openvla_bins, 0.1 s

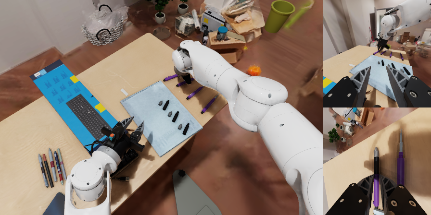R 79 -157 975, -4 8 100, 40 91 -6, 14. L -85 47 714, 42 -59 69, 90 37 -22, 36. Camera 763, 0 -53 -85

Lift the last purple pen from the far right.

128 128 128 128 128 128 0 128 128 128 128 128 128 111
